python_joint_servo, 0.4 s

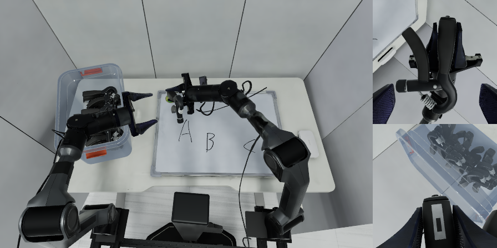R joints 32 113 -95 70 45 41, 397 82 283, 23 89 -38, -66 -15 -74, 28. L joints 6 72 -50 -81 61 -27, 307 142 328, 49 -83 -27, 65 14 75, 84. Camera -89 6 961, 47 2 -88, 3 -100 -1
right.servo_j([0.551, 1.970, -1.665, 1.223, 0.782, 0.720])
right.gripper.move(0.028)
left.servo_j([0.110, 1.257, -0.880, -1.421, 1.068, -0.476])
left.gripper.move(0.084)

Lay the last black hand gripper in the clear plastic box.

right.servo_j([0.551, 1.970, -1.666, 1.223, 0.783, 0.720])
right.gripper.move(0.000)
left.servo_j([-0.040, 1.311, -0.878, -1.521, 0.921, -0.380])
